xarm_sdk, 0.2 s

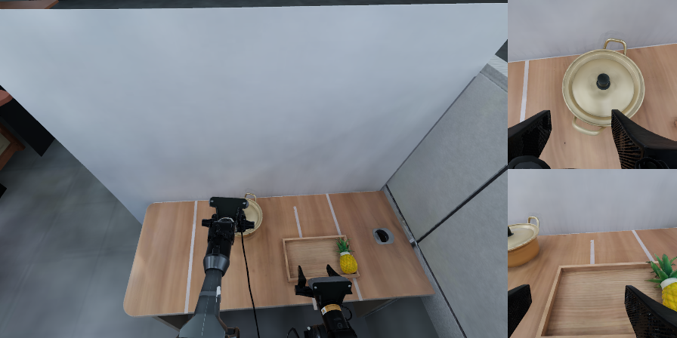R 180 -140 125, 92 7 -38, 4 -100 -9, 92. L 335 133 189, 60 -2 -80, -7 -100 -3, 60. Camera -72 59 936, 65 -1 -76, -3 -100 -1
right.set_servo_cartesian([180.4, -140.5, 125.3, -166.5, -67.3, -10.3])
right.set_gripper_position(850)
left.set_servo_cartesian([334.7, 133.0, 188.9, -177.7, -36.5, -5.5])
left.set_gripper_position(558)

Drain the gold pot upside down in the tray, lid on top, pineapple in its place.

left.set_servo_cartesian([383.7, 114.3, 156.8, -179.5, -27.5, -6.0])
left.set_gripper_position(487)
